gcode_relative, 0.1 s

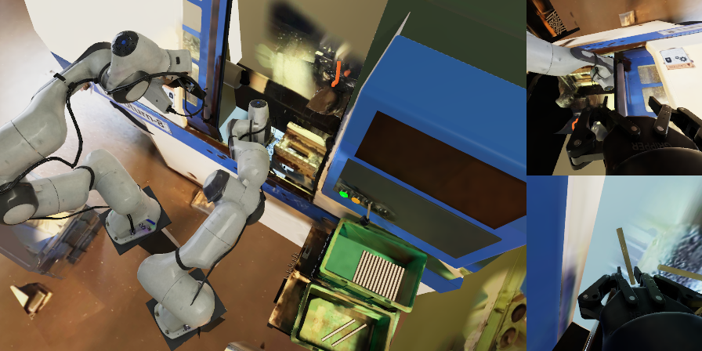R 573 193 -104, -14 -18 -97, 71 67 -23, 33. L 380 273 477, 43 7 -90, -21 98 -2, 88. Camera 135 -458 1417, 24 34 -91, 82 -58 0

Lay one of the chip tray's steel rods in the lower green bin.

T1 G91 G1 X0.0 Y0.0 Z0.0 A0.0 B0.0 C0.0 S0.0
T2 G91 G1 X0.0 Y0.0 Z0.0 A0.0 B0.0 C0.0 S88.2
